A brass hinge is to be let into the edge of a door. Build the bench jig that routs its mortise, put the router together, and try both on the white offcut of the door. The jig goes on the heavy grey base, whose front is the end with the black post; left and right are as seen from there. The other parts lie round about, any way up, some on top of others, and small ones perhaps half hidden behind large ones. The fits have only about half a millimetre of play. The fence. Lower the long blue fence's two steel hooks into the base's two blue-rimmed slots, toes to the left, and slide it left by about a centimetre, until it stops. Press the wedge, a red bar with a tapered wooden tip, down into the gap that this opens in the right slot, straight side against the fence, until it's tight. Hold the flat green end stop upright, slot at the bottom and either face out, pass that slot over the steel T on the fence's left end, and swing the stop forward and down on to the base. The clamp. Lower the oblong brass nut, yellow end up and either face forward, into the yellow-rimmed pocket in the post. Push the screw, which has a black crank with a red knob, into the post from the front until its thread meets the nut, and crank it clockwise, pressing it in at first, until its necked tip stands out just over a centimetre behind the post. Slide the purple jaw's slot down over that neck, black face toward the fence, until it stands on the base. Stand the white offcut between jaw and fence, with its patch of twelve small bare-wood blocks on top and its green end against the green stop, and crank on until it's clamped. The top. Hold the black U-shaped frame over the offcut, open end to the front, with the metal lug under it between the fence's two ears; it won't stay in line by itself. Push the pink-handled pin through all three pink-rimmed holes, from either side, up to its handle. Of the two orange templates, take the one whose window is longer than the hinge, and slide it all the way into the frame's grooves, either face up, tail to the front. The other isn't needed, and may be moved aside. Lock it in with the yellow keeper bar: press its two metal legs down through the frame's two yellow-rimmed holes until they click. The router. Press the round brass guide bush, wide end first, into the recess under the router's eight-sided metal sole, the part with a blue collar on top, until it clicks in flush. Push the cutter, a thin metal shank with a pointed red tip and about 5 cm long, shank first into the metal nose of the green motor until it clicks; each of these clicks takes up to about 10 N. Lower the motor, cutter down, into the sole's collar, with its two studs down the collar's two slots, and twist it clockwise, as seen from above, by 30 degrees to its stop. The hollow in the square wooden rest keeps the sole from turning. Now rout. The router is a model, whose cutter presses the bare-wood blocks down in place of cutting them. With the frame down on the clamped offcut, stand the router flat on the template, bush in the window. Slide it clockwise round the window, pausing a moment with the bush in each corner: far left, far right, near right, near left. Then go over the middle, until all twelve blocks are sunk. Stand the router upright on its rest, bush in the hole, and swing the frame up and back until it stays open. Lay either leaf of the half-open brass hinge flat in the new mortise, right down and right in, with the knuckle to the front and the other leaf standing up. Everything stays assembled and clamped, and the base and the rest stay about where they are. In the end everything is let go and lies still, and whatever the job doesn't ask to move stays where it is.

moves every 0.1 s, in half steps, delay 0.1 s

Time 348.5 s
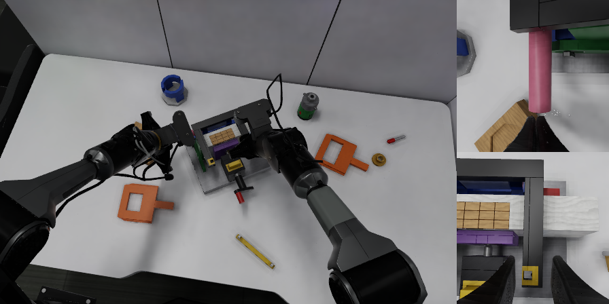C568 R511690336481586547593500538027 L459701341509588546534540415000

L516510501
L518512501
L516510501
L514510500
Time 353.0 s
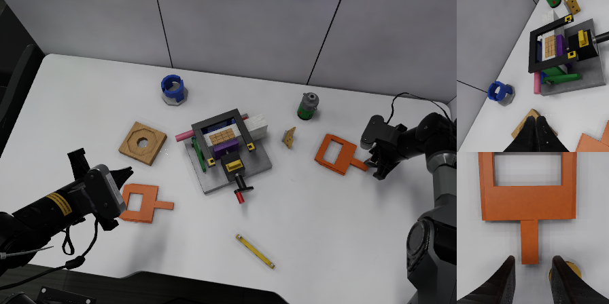C568 R587707331480597516551497586027 L451654304548558565534557425000

R511514492496494503500 L490490488507500495500
R511514490494494503500 L490492488507500495500
R507512493494496503500 L492494491505500495500
R501510496496498503500 L493494497
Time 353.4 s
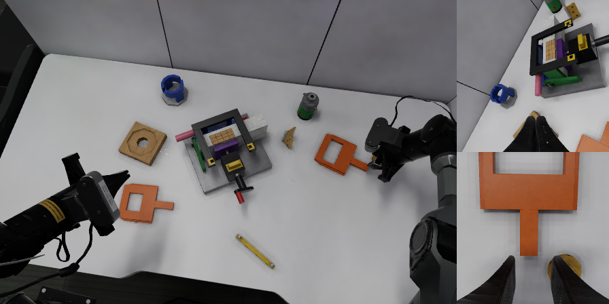C568 R589708330479597515548497587026 L450653302550556566534558426000

R497508496 L494496499
R495508497 L494498501
R495508497 L496498501
R495508497 L496498501
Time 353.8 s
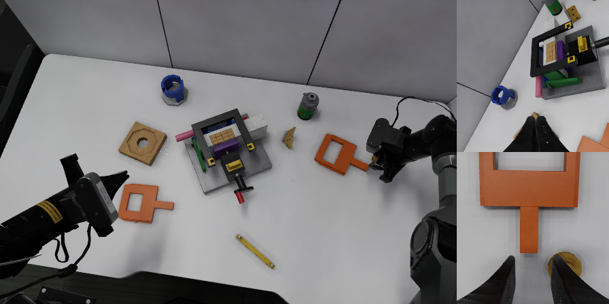C568 R590708330479597515548497588026 L450652302551555566534558426000

R497508496 L496498501
R498506498
R498504498
hold
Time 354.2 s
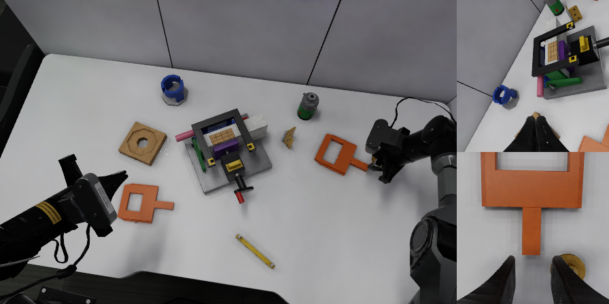C568 R589709329478597513548499588026 L449652302551554567535558427000

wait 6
R494514503
R490528504
R490528504
R490532504
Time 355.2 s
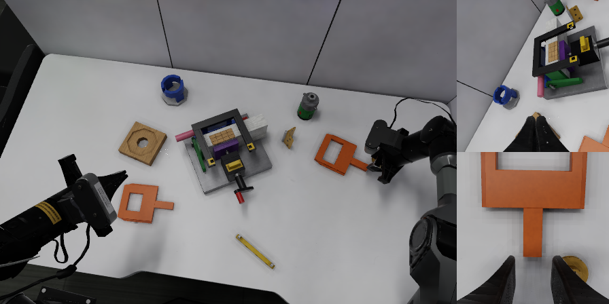C568 R589710329478597513548499588026 L449652302551554567535559427000

R488530502
R488530502498498500500
R490528502
R492522501
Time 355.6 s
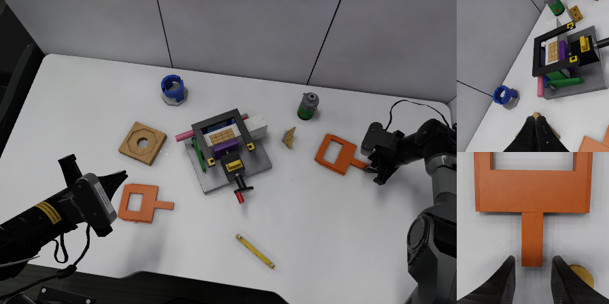C568 R588714330478597512548500588026 L449652302551554567535559427000

R492518503
R493518505
R493516505
R492516501
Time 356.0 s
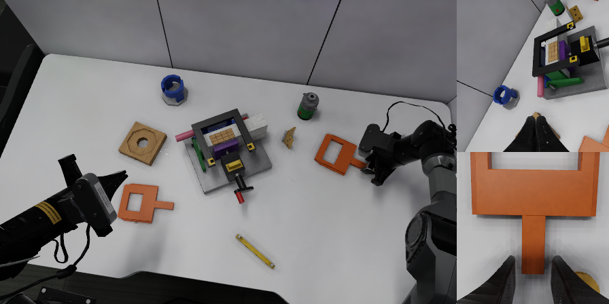C568 R588717330478597512548500588026 L449652302551554567535559427000

R492514501
R492512499
R494510499
R494508499
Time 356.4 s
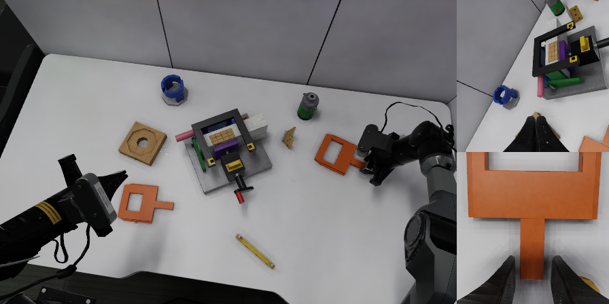C568 R587718330478597512548500588026 L449652302551554567535559427000

R494508499
R494508499
R496508499
R498504498
hold
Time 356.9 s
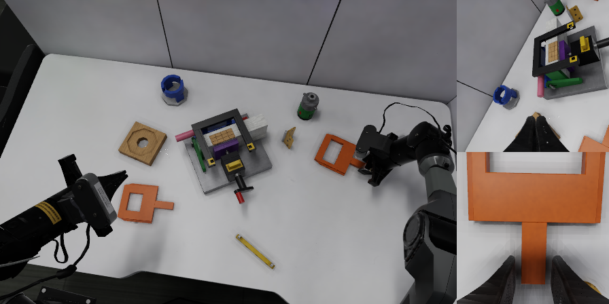C568 R587719330478597512548500588026 L449652302551554567535559427000

hold
R500500500500500500474
R500500500500500500474
R500500500500500500484
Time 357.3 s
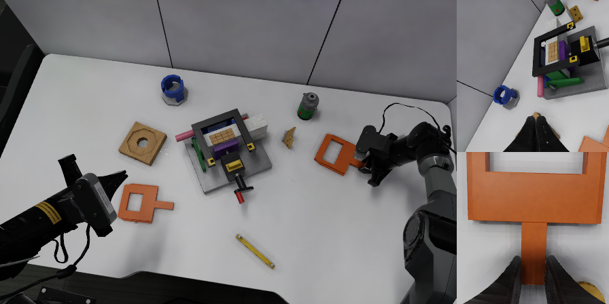C568 R587719330478597512548500588017 L449652302551554567535559427000

R500500500500500500484
R500500500500500500484
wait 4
R498476500
R496454499
R469426497498512498490
R442402494498520498490
R416392486495530497490
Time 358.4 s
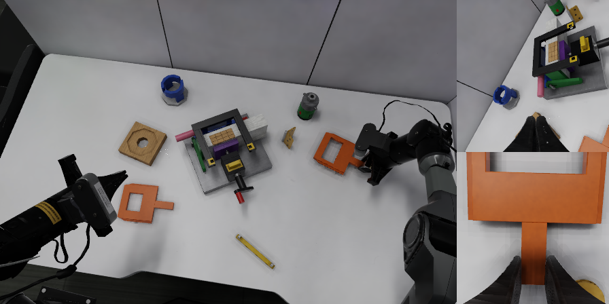C568 R584714330478597512550501587017 L449652302551554567535559427000

R403396476494534499490
R400402462494538499490
R401404456494540499490
R406406445494542499490
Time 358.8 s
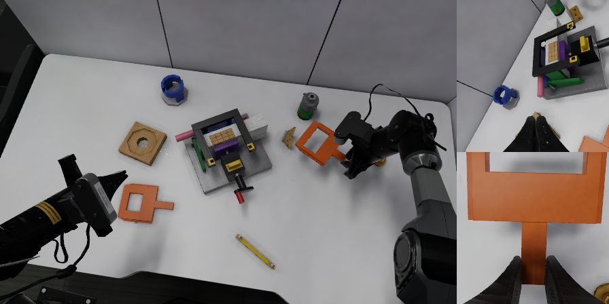C568 R567698326481597512564503576017 L449652302551554567535559427000

R409408440496544499490
R419426441498538498490
R430444447500534498490
R437458450500530498490
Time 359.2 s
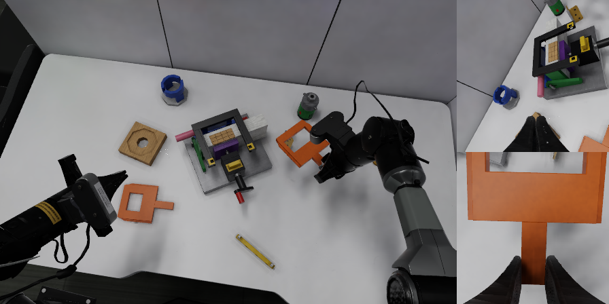C568 R551685317484598513579505561017 L449652302551554567535559427000

R460470468502522498490
R458484477503518495490
R448494478507514495490
R435502474507516495490
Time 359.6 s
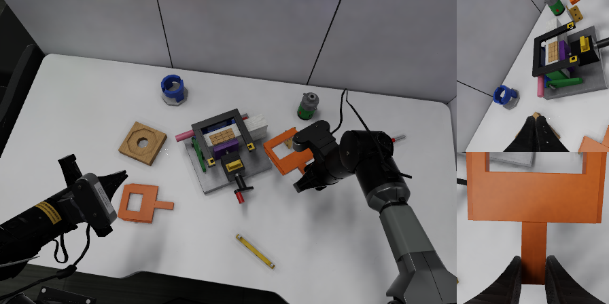C568 R542683309486598512585506552017 L449652302551554567535559427000

R449498484508512497490
R450498482510512498490
R445498477510512498490
R436502470510514498490
